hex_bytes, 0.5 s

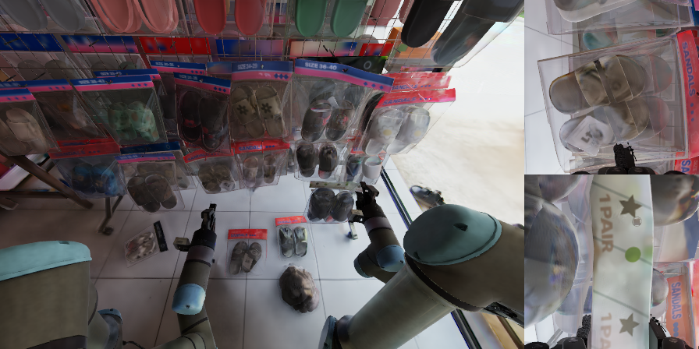R 431 633 431, 10 17 98, 2 -99 17, 43. L -172 625 329, 0 18 98, 0 -98 18, 0. Camera 1150, 2 79 62, 100 -2 0

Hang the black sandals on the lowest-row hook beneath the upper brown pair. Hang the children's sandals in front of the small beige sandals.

A86B758917838147F5F6867BA8D9647A786E7FBFFF
